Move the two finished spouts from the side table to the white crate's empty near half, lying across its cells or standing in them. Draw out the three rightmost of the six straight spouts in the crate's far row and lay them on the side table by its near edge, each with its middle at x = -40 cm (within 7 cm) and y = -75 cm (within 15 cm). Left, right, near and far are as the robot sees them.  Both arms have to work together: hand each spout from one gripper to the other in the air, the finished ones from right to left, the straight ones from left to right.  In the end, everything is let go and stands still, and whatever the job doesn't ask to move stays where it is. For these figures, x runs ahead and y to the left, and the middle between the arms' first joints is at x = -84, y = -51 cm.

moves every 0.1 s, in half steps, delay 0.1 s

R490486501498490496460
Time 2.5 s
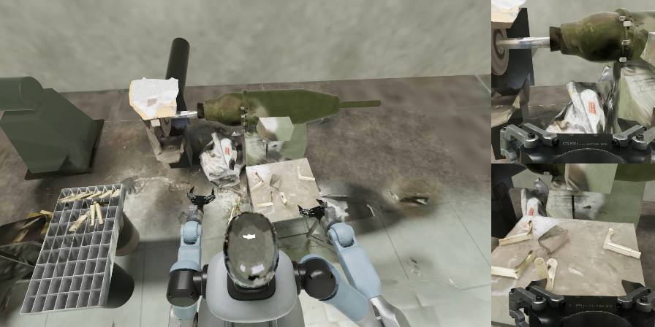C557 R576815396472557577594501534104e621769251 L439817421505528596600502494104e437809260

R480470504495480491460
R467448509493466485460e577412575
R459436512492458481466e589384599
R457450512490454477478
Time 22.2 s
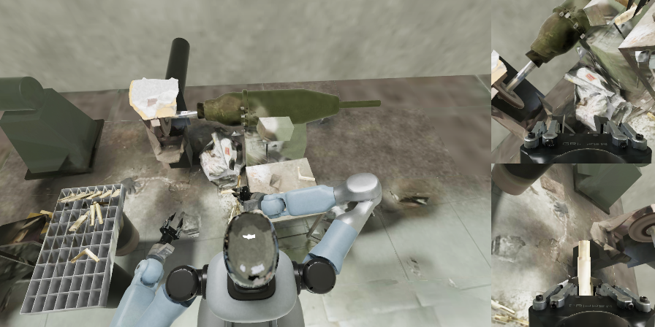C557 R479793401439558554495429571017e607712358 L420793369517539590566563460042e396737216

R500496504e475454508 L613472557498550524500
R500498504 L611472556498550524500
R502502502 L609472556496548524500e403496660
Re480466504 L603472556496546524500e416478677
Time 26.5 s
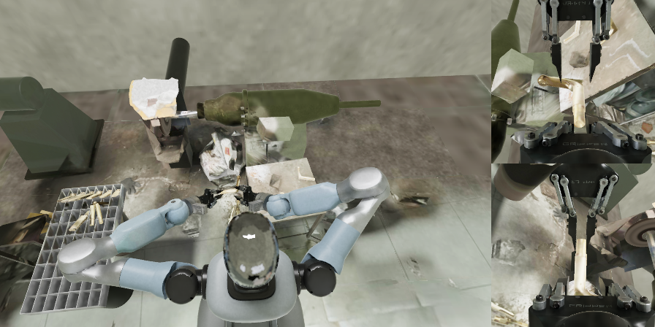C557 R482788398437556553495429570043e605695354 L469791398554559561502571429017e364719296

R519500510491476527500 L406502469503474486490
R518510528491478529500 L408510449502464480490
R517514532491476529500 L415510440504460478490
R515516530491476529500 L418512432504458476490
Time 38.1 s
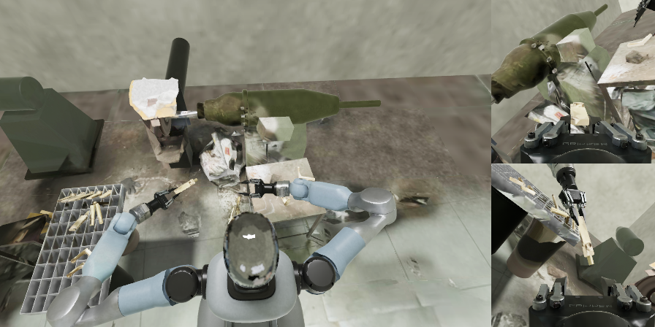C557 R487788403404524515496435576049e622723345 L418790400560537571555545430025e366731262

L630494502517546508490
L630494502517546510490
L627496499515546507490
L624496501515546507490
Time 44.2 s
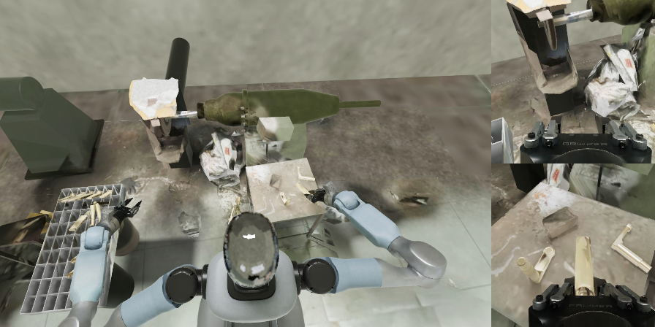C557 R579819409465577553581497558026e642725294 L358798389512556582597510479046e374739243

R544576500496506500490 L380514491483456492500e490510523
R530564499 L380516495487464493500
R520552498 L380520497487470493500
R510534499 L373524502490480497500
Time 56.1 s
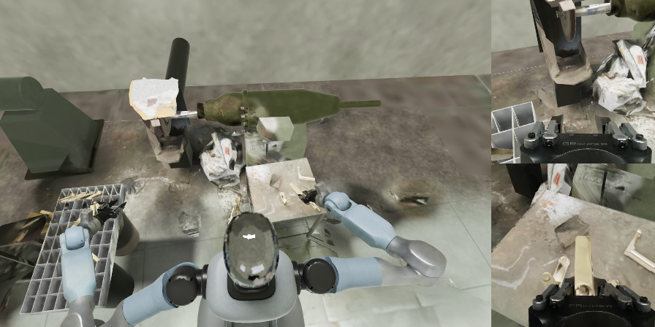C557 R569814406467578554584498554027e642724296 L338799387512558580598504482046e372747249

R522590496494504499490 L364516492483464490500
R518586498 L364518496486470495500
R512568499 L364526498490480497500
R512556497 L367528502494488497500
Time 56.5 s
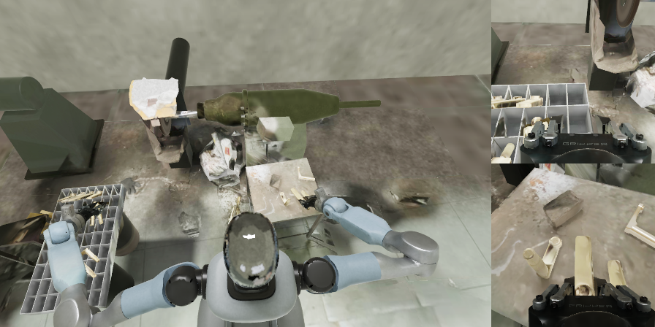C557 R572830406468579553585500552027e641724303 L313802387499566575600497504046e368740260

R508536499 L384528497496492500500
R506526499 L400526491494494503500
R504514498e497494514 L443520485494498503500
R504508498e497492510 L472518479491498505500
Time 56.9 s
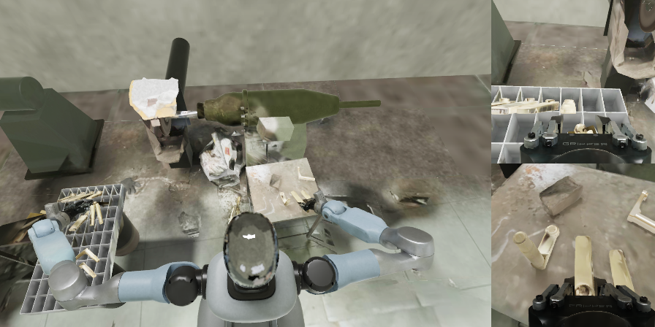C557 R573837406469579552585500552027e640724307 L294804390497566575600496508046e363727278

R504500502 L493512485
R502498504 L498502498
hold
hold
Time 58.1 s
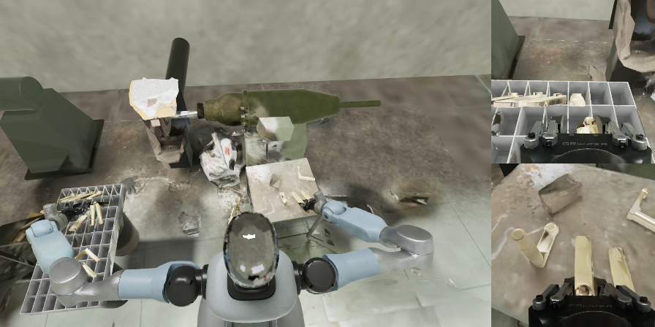C557 R573837406469579552586499552027e640723308 L292806388495568573600498509046e363725280

hold
hold
hold
R500500500500500500520 L499504516500500498500e502468548
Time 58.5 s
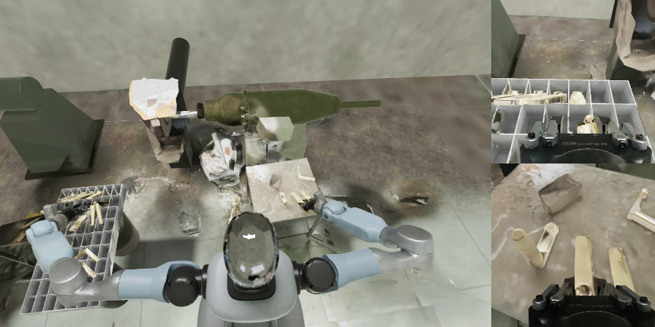C557 R573837406469579552586499552027e640723308 L292807388495568573600497509046e363724282

R500500500500500500520 L497510528e505460583
R502500500500500500518 L495534528492504499500
R502502498500500498506 L492546525492502497500
L492550525492502501500e511532575
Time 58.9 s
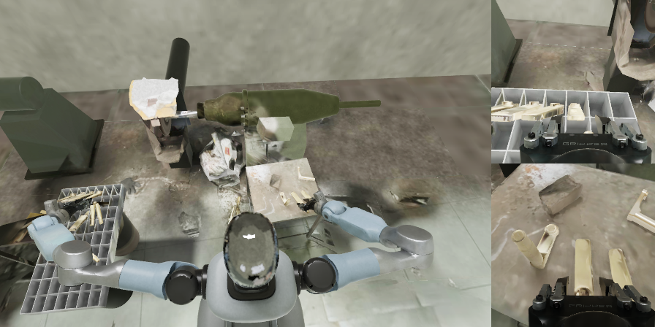C557 R573837406469579553585499552045e640723308 L292807396497566575599494509046e364720295

L492544521
R498502496 L496532518
L499526514
L500516504498500500460
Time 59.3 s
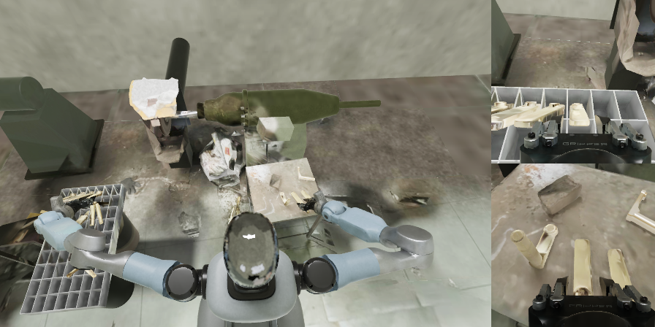C557 R573837406469579553585499552045e640723308 L291814401497568573600495508046e366725307

L500508500500500500460
L500502498500500500465
L500502498500500500475
L502502500500500500474
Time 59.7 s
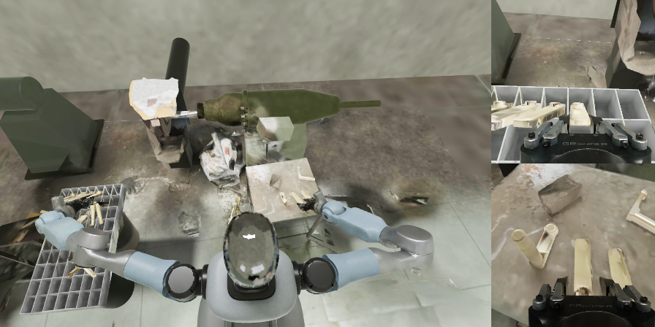C557 R573837406469579553585498552045e640723308 L291815401497568573600495508027e366727308

L502502498500500500474
hold
hold
R502486498 L501480494
R503472494 L501458488
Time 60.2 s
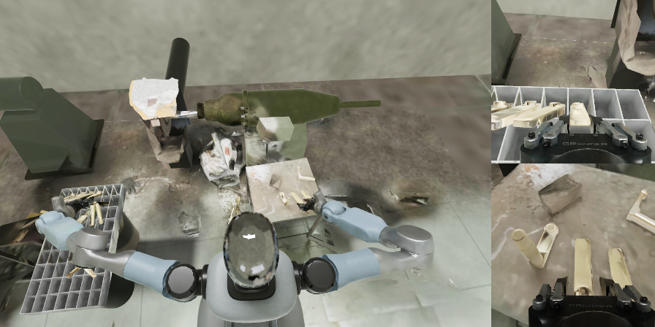C557 R573837406470580552585498552045e640723307 L291815401497568573600495508027e366726307

R502446498 L498424482
R500432498 L500402482
R500422500506496503500 L517396491508504499490
R498418500508492505500 L534400499512508499490
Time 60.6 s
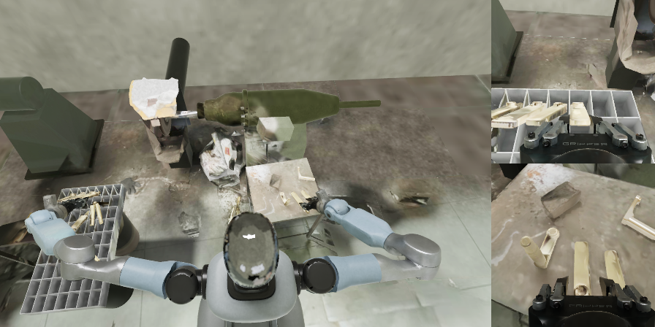C557 R575828403470580552585498552045e642724298 L291803395497570571600496508027e364720295

R494414503514486505500 L574426509516518501490
R485412507520480504500 L605442518522526504490
R463422505524474506500 L645452535530536505490e523688398
R445428505526470506500 L665440539535540509490e534656415
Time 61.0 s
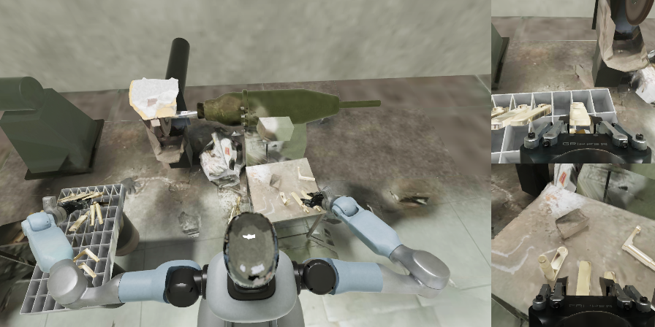C557 R572813403461574555578495562045e642727287 L303797391505568573600497496027e364732275

R427444503526468506500 L658444528533540511490e534604433
R415456504526468506500 L649466518525540510490
R408472500524468506500 L644484511521538508490
R406482495522468506500 L642490507519536508490
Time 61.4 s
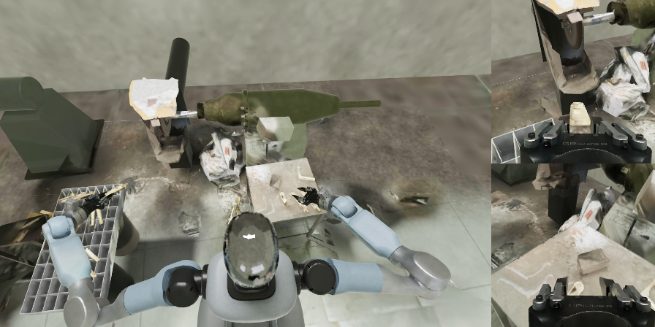C557 R557802404445561557563485576045e642726288 L333791396522554581595507470027e370753263

R406486495522466506500 L642490507519536510490
R408488498524468506500 L642488509519536510490
R412490500524470504500 L642490507519538510490
R410490498522468504500 L642492505517538510490
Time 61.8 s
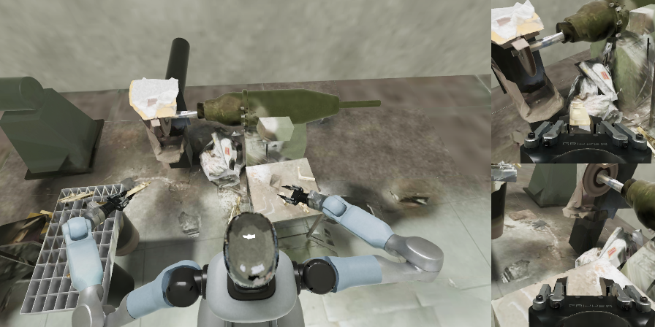C557 R538798404430549552544473585045e642723300 L360790397539546580584519449027e373760258

R410486500522468506500 L642492505517536508490
R413488502524468506500 L642490505519536508490e509526507
R413490502524468504500 L640492505519536510490e507524513
R411488504524470504500 L642488507521538508490
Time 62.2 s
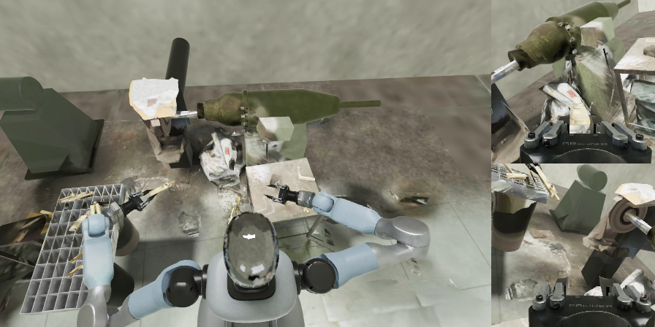C557 R518795403417538541525459588045e637721318 L388790398556540573567531432027e375763258

R409482504524470506500 L642488507521538508490
R409484502524468506500e449494592 L638490507519536510490
R413486506524470504500e446496587 L640488507519536510490
R417488506524470504500 L640488507519536508490
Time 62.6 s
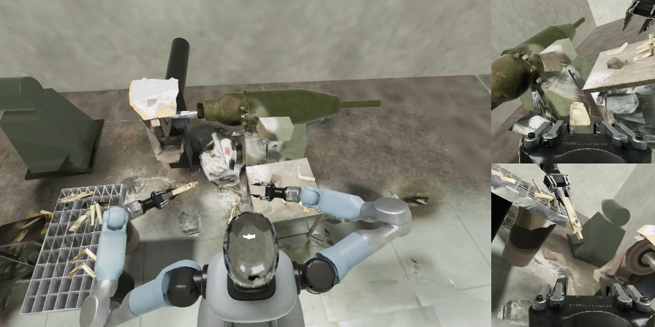C557 R499791403408528527507445583045e629720336 L416790399571536561545544422027e374764264

R433488506520476504500 L640488505519536508490
R447490507514482503500 L640488505519536508490
R473492508508492503500 L636486506519536508490
R491496507 L634484506519534508490
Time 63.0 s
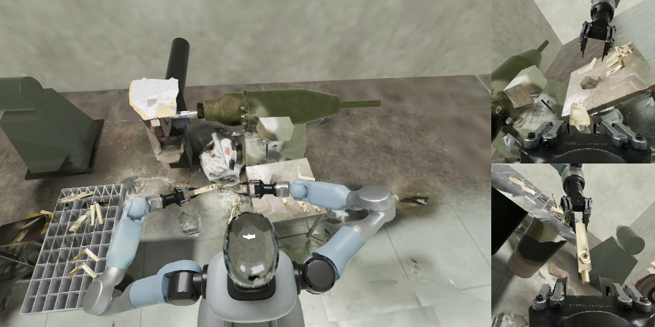C557 R486790403404524515496436576045e620721347 L443790399582534546521555420027e373766275

R502498504e507514493 L610484506518528506490
R502498502e509516493 L590482504514524503490
R502496504 L546486504508512501490
L516486505
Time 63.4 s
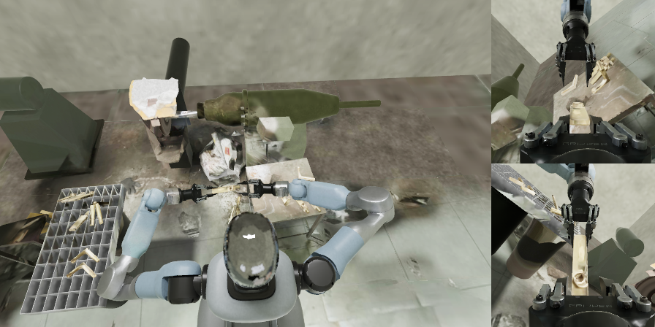C557 R486790403404523515496435576045e620723347 L463789400588535533504563423027e377773287

L500492504
L500492504
L500492504
L500492504
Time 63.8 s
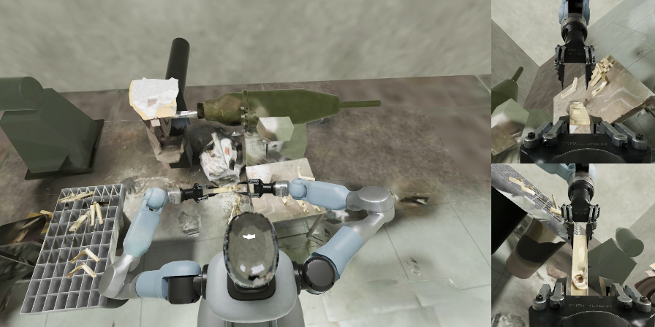C557 R486789403404523515496435576045e620723347 L464789400588534533504564423027e377774288

L500494504
L502496502
L502496502
hold
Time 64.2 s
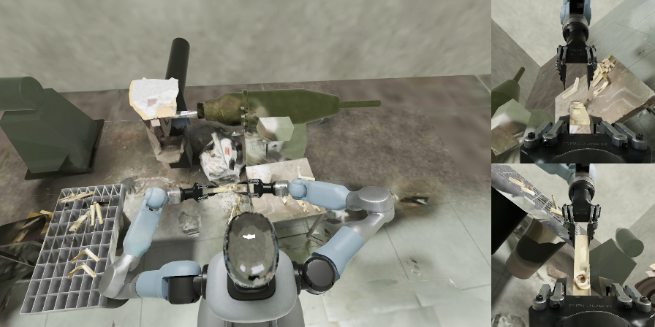C557 R486789403404523515496435576045e620723347 L464788400588534533504564423027e377774288

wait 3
R490504501
R480506502
R466506501
R459506504
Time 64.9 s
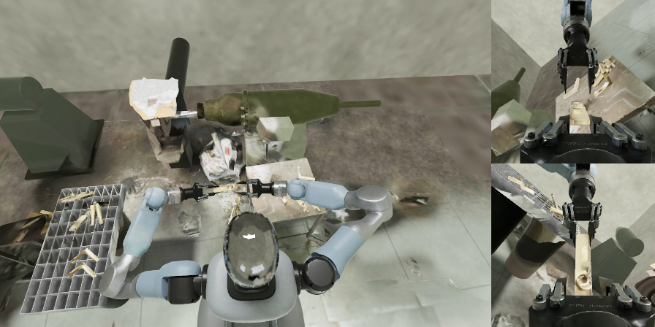C557 R484790404404523515496435576045e619724349 L464788400588534533504564424027e377774288

R457508504
R457508504502500500500e478520522
R464506503e482520516
R472504499
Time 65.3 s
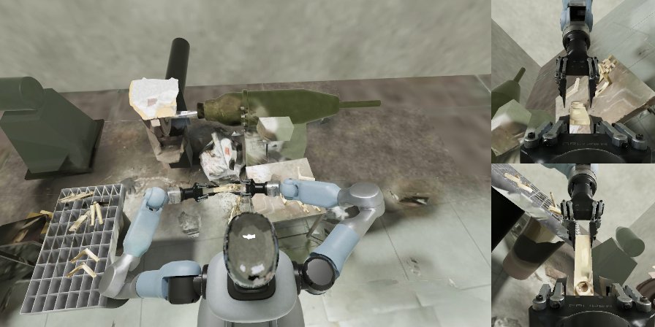C557 R476792405404523516496435576045e614726353 L464788401588534533504564424027e377774288

R484502501502500502460
R492502499502500502460
R496502498500500500465
R498498498500500500474
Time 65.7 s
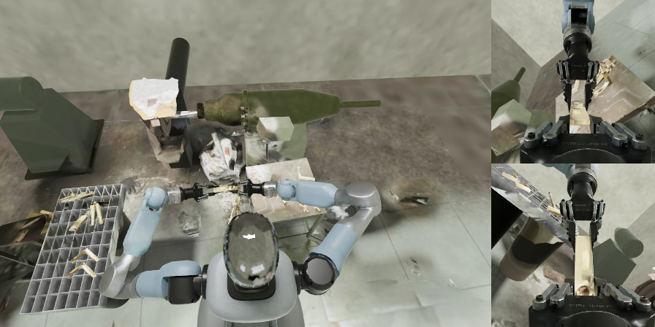C557 R473792405404522516497434575027e613728355 L464788401588534533504564424027e377774288

R498498498500500500474
R498498498500498500474
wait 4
L500500500500500500520
L498500500500500500520
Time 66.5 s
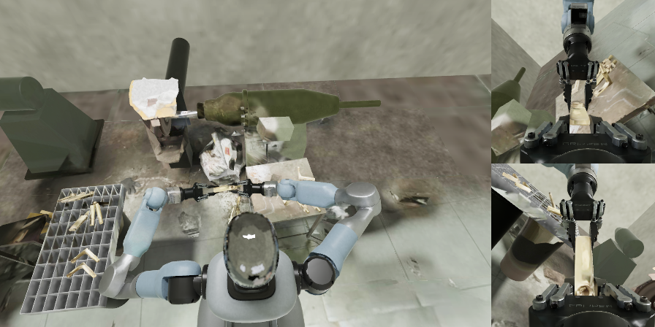C557 R473792405404523516497434575027e612728355 L464788401588534533504564424027e377774288

L498500498500500500518
L498504500500500500506
R522500502498504500490 L484500495
R544504504496508500490 L469494489
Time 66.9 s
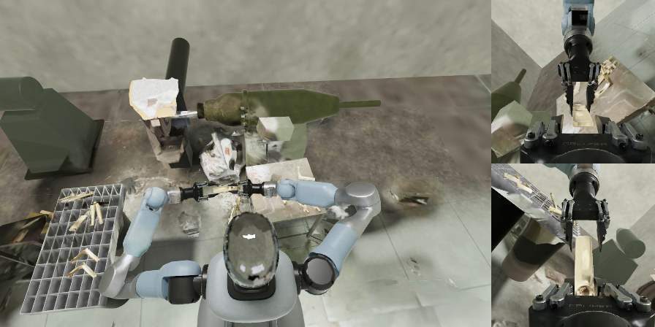C557 R473792405404523515497434575027e613728354 L464787400589533533504565424046e377773288

R560514501486518497490 L447486483
R561520495480524496490 L438482478
R553524489474530494490 L434484478
R547528488470536493490 L434484478
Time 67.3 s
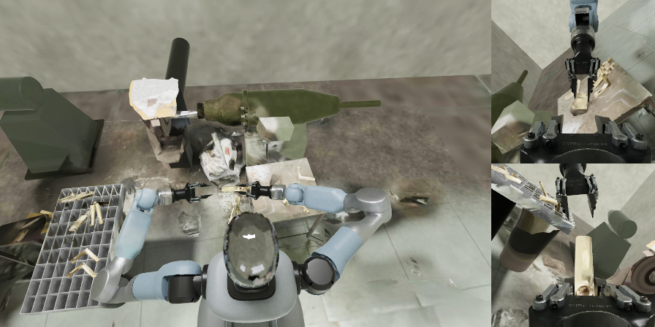C557 R485796406408528527506443582027e620727347 L455783397589532533505565424046e374768283

R544526482468536495490 L444488481
R542528480468536495490 L455490486
R544528484470536493490 L475498492
R542528484470536493490 L488502499
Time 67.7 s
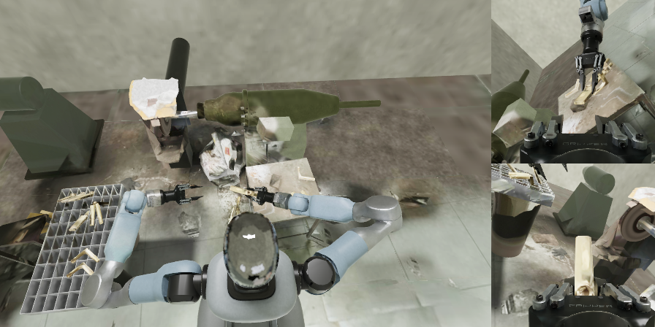C557 R496803404419540543528461588027e627726339 L445780393589533533505565424046e371762278

R544528484468536493490 L498504498
R542526484470536493490 L498504498
R541524488472536493490
R539526486470536493490
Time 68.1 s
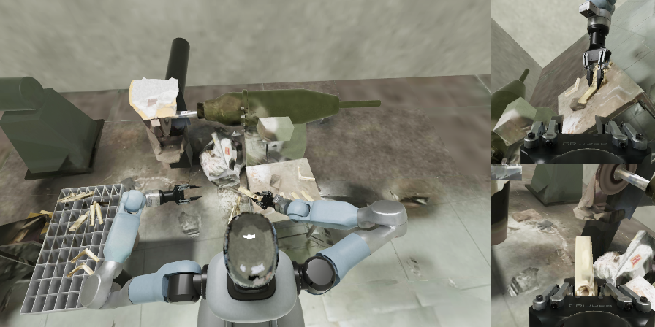C557 R506809403436555553551478583027e629726335 L445780393588533533505565424046e371762278

R542528484468536493490
R541526486470536495490
R541528488472536495490
R541530488472534493490
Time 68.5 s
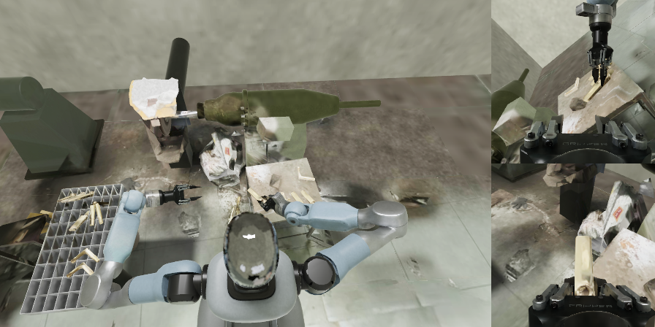C557 R516816400454570555572493569027e630726335 L445780393588533533505565424046e371762278

R539540490478526494490
R539550495484518497490
R538564497490510497490
R536570501496506498490e495506506
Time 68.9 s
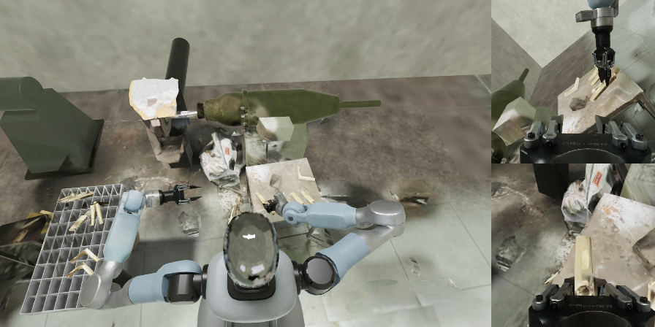C557 R523823398465578552582499557027e629728336 L445780393588533533505565424046e370762278

R526564498e493502511
R518552500
R508534501 Le504510502
R504528496 Le504510502
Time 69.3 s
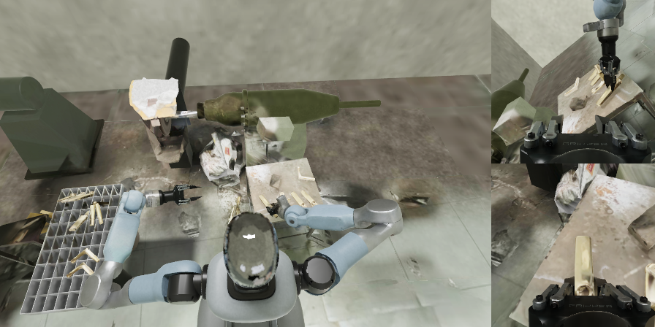C557 R528835399467579552584499555027e627729338 L444780393588533533504565424046e371762278

R500514498
R502506498e495492508
Re497490506
hold
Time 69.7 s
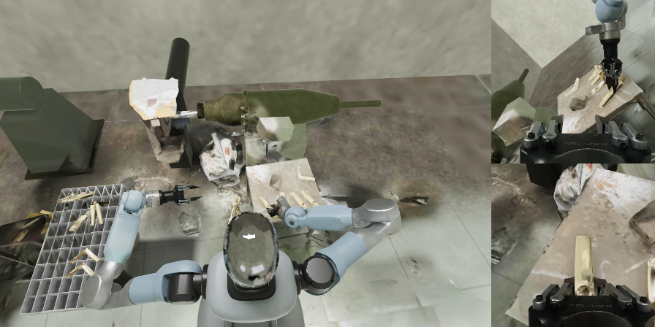C557 R528838399467579551584499555027e627730339 L445780393588533533504564424046e371763278

hold
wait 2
R498500500500498500520
R500500500500498500520
R502500502500500500518
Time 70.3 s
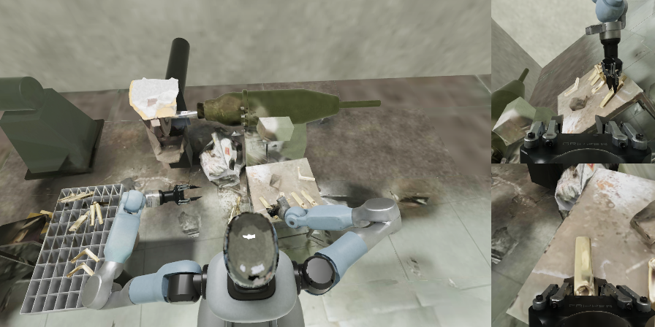C557 R528837398466579551583500555034e626729339 L445780393588533533505564424046e371763278

R504502498498500500506
R505486494e502482498
R507468495e507476489
R505444488
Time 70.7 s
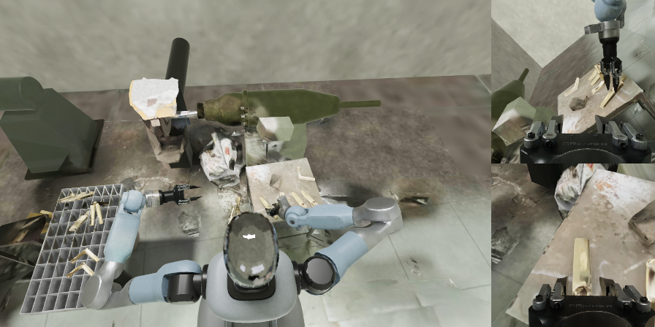C557 R529837399467579551583500555045e627728339 L445780393588533533504564424046e371763278

R508432483
R508412475
R513398469
R516388461
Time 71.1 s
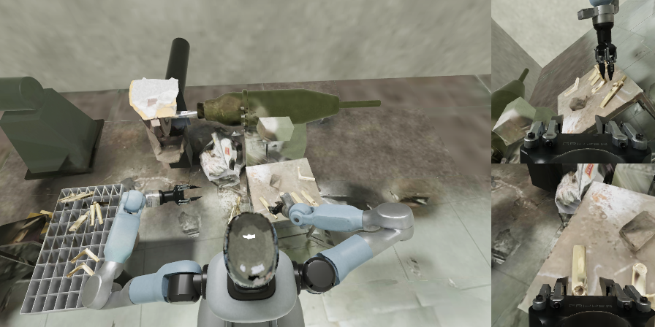C557 R531824396467580550584500555045e632722331 L445780393588533533504564424046e371763278

R518382457
R513400463
R511418471
R505456484
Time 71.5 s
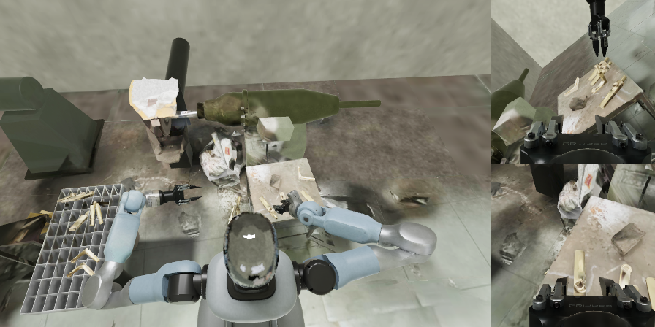C557 R536802387467580550583500555045e639720311 L445780393588533533504565424046e371763278

R498482496
R496498498
hold
hold
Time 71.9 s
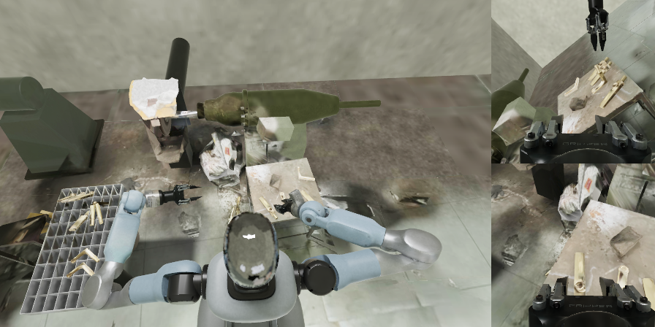C557 R537798386467579551583500555045e641720306 L445780393588533533504565424046e371763278

hold
hold
hold
hold
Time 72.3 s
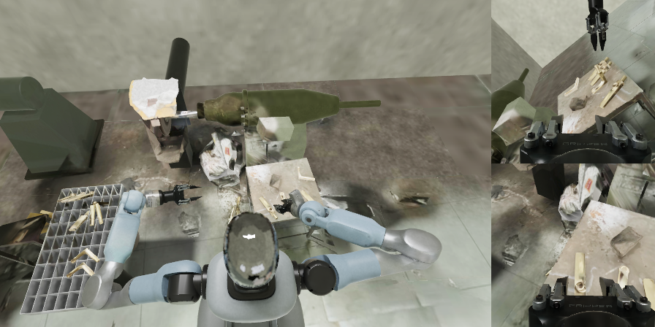C557 R537798386466579551583500555045e641720306 L445780393588533533504565424046e371763278

hold
hold
hold
hold
